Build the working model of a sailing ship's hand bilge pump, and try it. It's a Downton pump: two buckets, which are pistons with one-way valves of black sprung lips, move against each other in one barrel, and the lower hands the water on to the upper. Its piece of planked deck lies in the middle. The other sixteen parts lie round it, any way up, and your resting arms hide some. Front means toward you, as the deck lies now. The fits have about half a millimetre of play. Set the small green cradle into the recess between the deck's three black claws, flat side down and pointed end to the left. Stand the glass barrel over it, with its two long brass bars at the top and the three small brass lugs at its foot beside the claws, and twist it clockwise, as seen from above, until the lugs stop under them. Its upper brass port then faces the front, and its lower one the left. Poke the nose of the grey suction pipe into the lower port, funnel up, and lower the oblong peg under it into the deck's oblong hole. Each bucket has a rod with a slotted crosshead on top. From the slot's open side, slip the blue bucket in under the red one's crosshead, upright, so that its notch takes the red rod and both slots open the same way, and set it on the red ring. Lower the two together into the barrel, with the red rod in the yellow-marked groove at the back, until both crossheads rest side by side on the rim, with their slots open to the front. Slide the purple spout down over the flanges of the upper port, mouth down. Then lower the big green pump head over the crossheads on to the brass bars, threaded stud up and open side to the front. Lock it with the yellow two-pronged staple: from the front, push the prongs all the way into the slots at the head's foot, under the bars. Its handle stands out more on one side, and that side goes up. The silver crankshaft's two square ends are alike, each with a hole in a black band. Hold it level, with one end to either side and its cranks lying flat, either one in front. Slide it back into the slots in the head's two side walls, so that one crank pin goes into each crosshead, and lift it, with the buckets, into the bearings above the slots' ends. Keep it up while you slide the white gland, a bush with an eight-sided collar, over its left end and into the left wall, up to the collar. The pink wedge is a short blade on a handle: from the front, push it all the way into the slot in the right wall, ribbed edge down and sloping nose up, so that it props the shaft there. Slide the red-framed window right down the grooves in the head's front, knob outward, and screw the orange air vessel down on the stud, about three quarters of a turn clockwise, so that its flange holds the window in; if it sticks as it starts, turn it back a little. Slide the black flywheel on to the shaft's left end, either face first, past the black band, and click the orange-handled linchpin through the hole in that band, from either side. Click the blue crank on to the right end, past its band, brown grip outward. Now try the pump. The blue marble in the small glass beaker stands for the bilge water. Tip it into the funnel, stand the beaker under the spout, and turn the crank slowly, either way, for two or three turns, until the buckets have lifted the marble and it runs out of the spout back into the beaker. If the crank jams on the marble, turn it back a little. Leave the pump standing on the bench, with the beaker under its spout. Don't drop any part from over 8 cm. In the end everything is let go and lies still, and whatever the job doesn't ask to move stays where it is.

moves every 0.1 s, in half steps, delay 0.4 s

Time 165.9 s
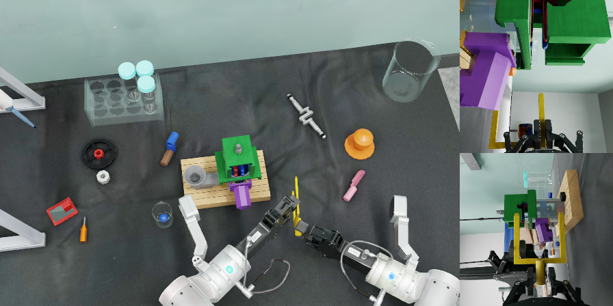C564 R531750334413502550501600499021e632700255 L530742346571500571499400502007e441732233

R500498500500500500479
R500498500500500500479
R500500498500500500488
R500500498500500500489
R500500498500500500489
